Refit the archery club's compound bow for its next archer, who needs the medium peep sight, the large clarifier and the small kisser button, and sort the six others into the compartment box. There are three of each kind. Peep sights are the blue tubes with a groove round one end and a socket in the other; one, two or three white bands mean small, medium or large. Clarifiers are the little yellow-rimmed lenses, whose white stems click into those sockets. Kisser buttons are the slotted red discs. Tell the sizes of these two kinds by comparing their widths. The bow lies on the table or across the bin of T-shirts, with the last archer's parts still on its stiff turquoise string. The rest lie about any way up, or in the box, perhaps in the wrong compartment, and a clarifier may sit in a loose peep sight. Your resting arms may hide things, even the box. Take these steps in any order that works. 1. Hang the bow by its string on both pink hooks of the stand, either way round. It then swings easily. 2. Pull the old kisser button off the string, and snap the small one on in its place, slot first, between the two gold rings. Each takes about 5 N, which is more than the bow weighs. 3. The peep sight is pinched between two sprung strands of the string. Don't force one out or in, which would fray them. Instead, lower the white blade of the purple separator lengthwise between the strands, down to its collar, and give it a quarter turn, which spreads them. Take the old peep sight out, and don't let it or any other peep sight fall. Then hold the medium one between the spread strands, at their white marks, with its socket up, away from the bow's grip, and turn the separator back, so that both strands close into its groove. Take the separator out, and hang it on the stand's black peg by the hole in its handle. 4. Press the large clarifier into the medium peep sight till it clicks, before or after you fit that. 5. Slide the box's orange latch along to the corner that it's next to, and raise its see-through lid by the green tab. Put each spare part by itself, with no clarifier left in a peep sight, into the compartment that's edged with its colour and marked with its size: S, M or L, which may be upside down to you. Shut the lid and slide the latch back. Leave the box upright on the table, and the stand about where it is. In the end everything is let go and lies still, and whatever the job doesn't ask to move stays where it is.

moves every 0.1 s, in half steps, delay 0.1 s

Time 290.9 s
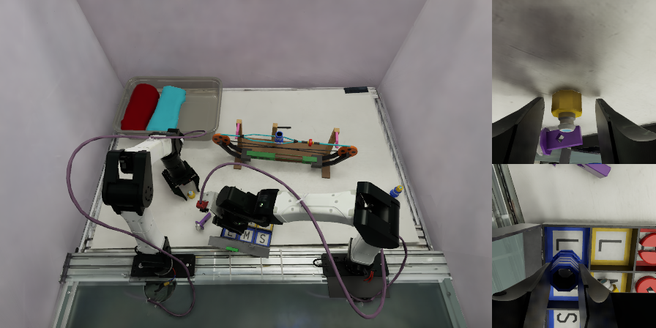C559 R481717320443581514523499597024 L446735355510599486580500560047

hold
hold
R497506500 L500500500500500500460
R493512501 L500500500500500500460
R489524502501500501490 L500500500500500500463
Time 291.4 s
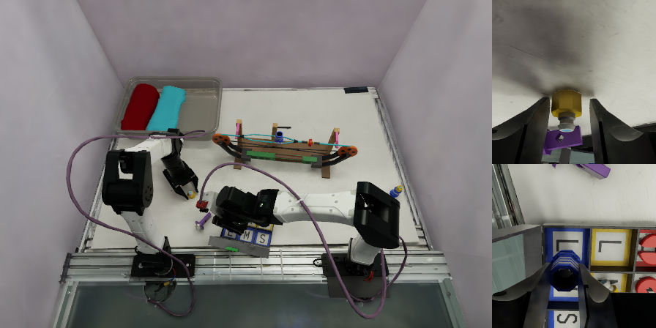C559 R480717320443581514523499597024 L446735355510599486580500560025

R486534502 L500500500500500500475
R489536502 L500500500500500500475
R496542498 L500500500500500500475
R506546497 L499490496
R512550495 L499480493497500500490
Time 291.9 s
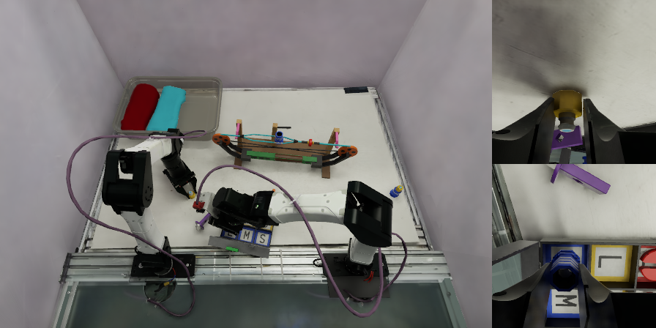C559 R476720321440579515523499597024 L446735355510599486580500560025

R519550494496500493490 L499460493499502499490
R520548492498500491490 L497442494502502496490
R520538492498500491490 L496432501515512489490
R521532494498500491490 L491428505526522484490
R520528492496498493490 L487440509541534479490
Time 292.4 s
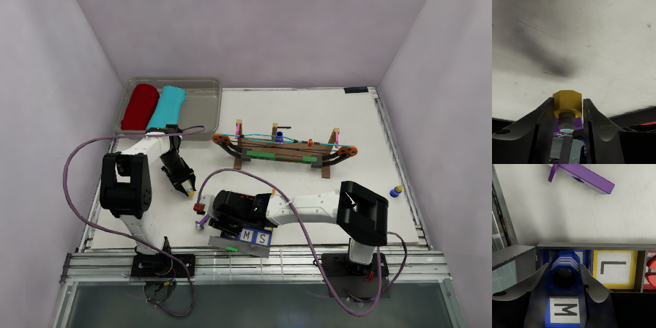C559 R477724321441579515523499597024 L446726355511599490582496557025

R520526492497500494490 L482454516550540478490
R520526492497500494490 L480470513557546480490
R521528494496498493490 L480486510560548483490
R519522494496498493490 L480492510564554487490
R510512496 L479492519570558490490
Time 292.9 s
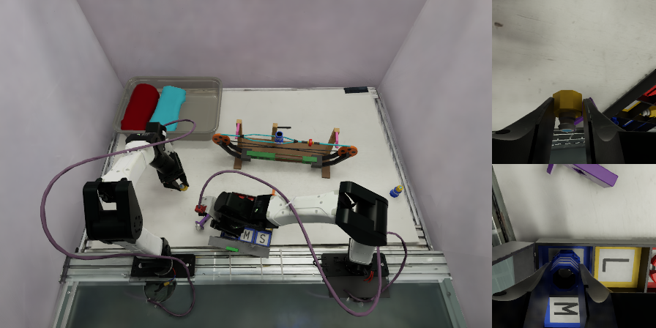C559 R478726321442580515523499597024 L441718355522596516591474532025

R507508499 L479496522574570492490
R507506499 L481500523580578492490
R504504499 L481510523580584492490
L484516521581588491490
L488518522584588488490
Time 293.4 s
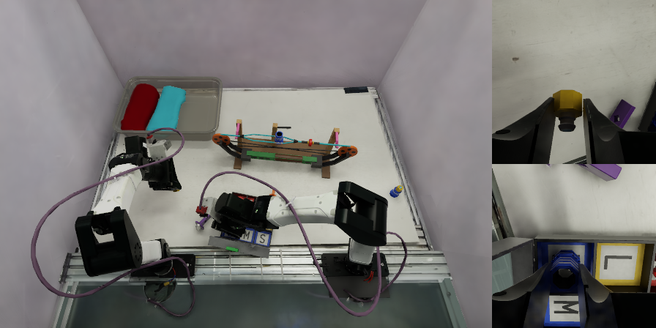C559 R479727320443581514523499597024 L435718355537584540593466485025

L491518522587586485490
L493512522590576483490
L495508524594568481490
L496502522593554483490
L495494521591542484490
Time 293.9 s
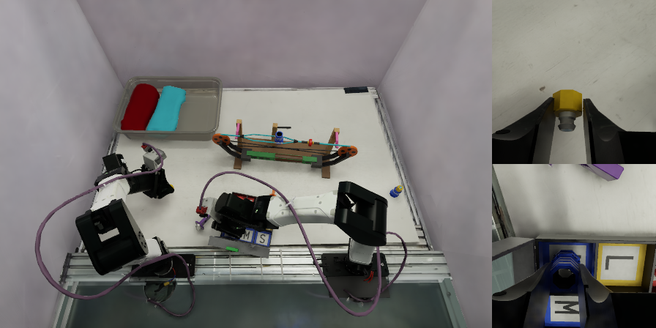C559 R479727320443581514523500597024 L429722356560560553576475440025

L496486520581530488490
L495482515574520489490
L498490513560514491490
L500500508547508492490
L504514504531504493490
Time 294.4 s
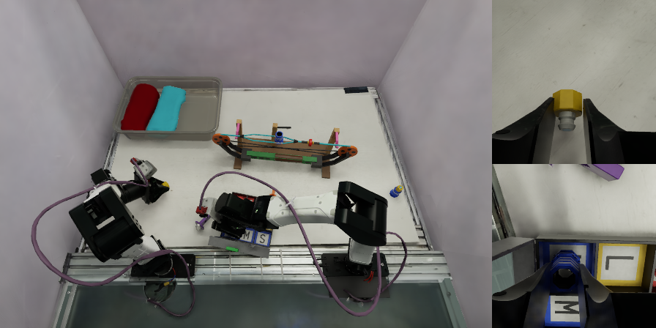C559 R479727320443581514522499597024 L425723359568538563569497428025

L507522502520502492490
L508526500514502492490
L508528500512502492490
L510526499510500491490
L512522495510500491490
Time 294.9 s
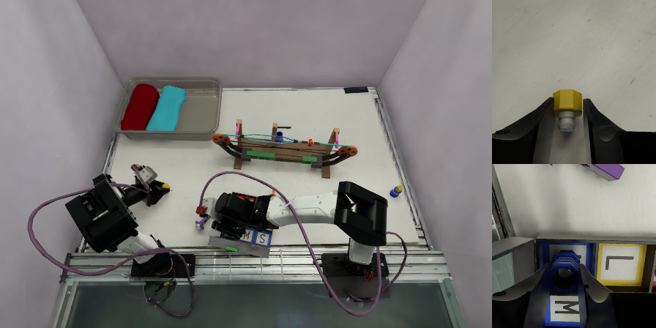C559 R479727320443581514522499597024 L425728359568536564568500427025

L512518495509500489490
L513516493508500488490
L513510493508500488490
L514504492508500488490
L514498495509500489490
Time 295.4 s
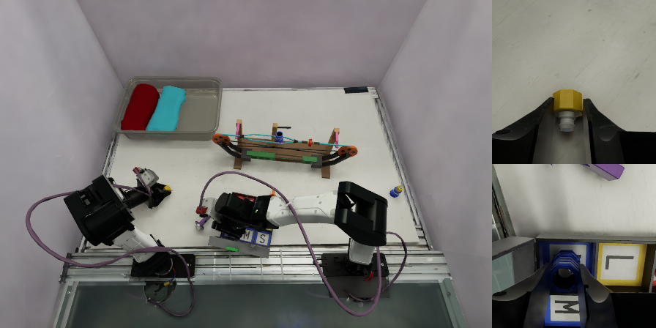C559 R479727320443581514522499597024 L425731359568535564568500427025

L513498493507500490490
L514498492506500489490
L514498492506500489490
L513498493505500490490
L509498498505500493490
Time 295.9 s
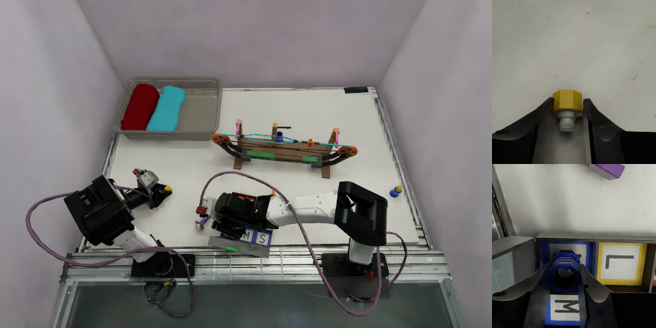C559 R479727320443581513522499597024 L426731358569532564568499427025

L504498499
hold
hold
hold
hold
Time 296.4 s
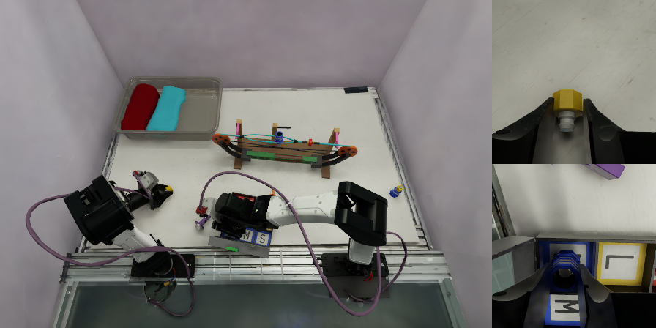C559 R479727320443581513522499597024 L427731358570530565568499427025

hold
R499500501501502501514 L500502500499500501523
R499500501501502501507 L500500500499500501523
R499500501501502501507 L500500500499500501522
hold
R500496503
R499496501
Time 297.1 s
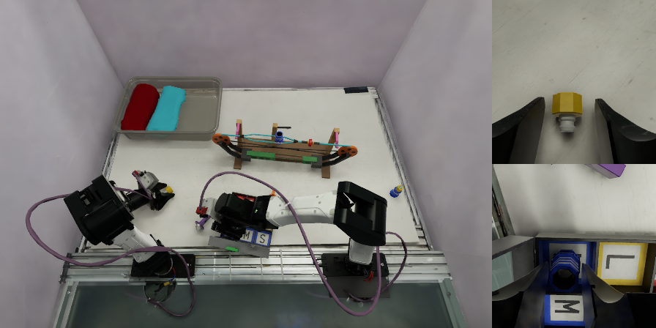C559 R479728320444582513522499597031 L427731358570530565568499427047

R499496501
R503490500500500500500
R506482500
R507464502500500497500 L499492490497502500500
R508446503 L499484482496502498500
R504426507497504500500 L495470477494502497500
R500414511496508501500 L484456479
R495418515489522500500 L481444482493504501500
R496432517482538498500 L484440477486508502500
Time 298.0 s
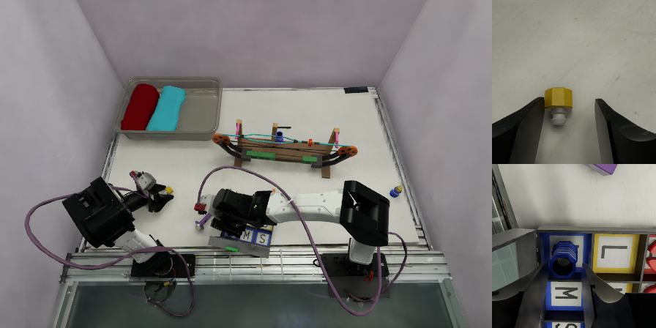C559 R479720321446583513525500597031 L425727355570530564568496427047

R496452517472552493500 L498438474470514503500
R498472515468562489500 L507438472459518505500
R498488518464568484500 L515446470447520510500
R499498517464572481500 L521454467441524516500
R499498514464574481500 L519478464432522524500
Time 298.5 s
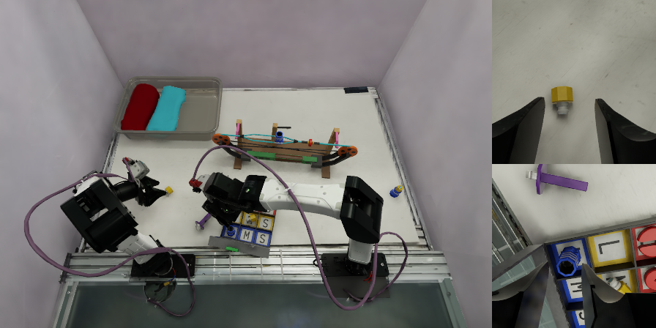C559 R475712325453587516554514583031 L425715354573544552562487423047

R498494515463576483500 L510496464428520531500
R495496513461578484500 L502512463422516542500
R495500510458582484500 L493520466419514550500
R496508504454586482500 L484520474419510563500
R494514500451588482500 L475516479423506570500
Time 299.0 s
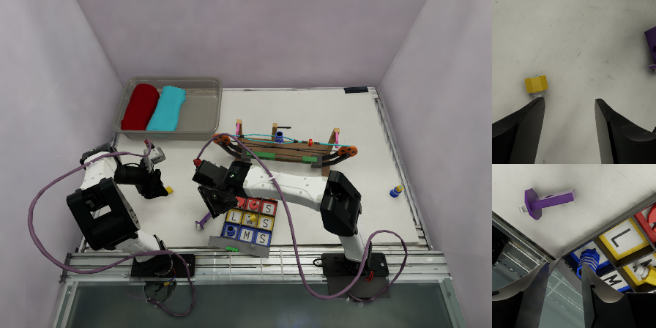C559 R471711330465593515585524548031 L428715351565574518555470422047

R492518497450590484500 L469504490434502582500
R490520495448590482500 L465494500445498588500
R490522495448590482500 L465494515461494590500
R489522497449592479500 L468496527475492591500
R494524497453588478500 L472512537488492584500
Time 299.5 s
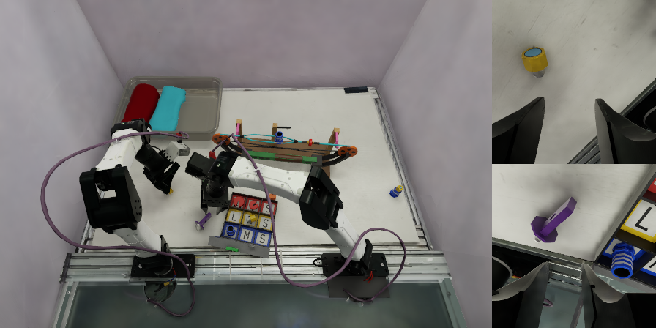C559 R466715332477597505597523494031 L427716353526596491564476427047

R496522498454584477500 L475524544498492578500
R501522499460574477500 L480532543504494561500
R503518497464566479500 L484534542509496549500
R507516496471554480500 L489526532508498533500
R509512495475544482500 L492524521505500526500
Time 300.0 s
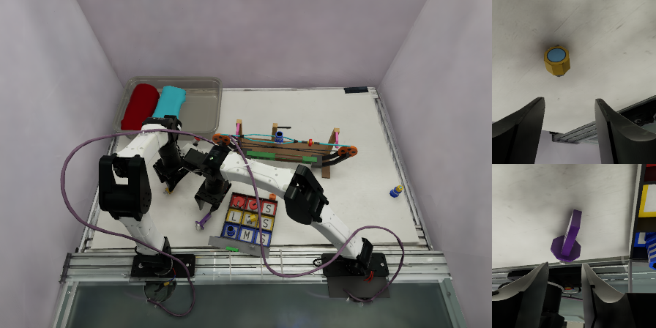C559 R463720335485599494587510451031 L428721358495599490569496428047

R509508495481532485500 L490518509501500518500
R510508496485524489500 L490514504499500514500
R513506493488516490500 L487510501498502513500
R514504492489510491500 L489508502498502510500
R515504489489508491500 L489506500498502510500
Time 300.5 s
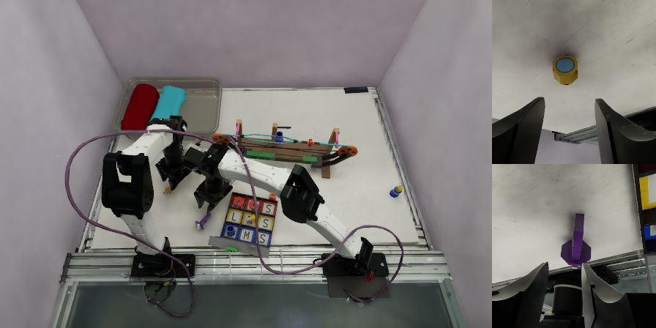C559 R462721336487599491580506440031 L428723359492599491569499428047

R515504489490506493500 L490506501498502510500
R515504489492504491500 L492506500497502508500
R515504489493504493500 L494506500497502506500
R513502491493502493500 L497502500
R510502493495502494500
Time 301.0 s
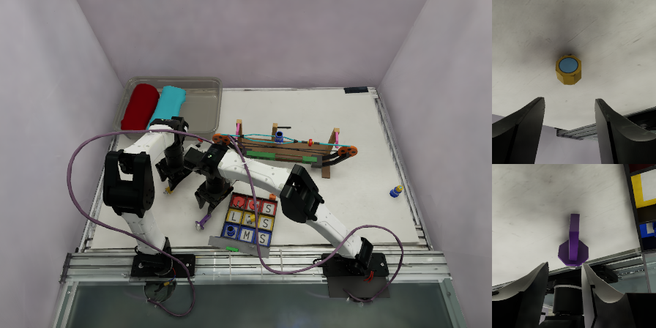C559 R463721335488599489579503438031 L427724359487599489569501427047

R507502496
hold
hold
hold
R496498501
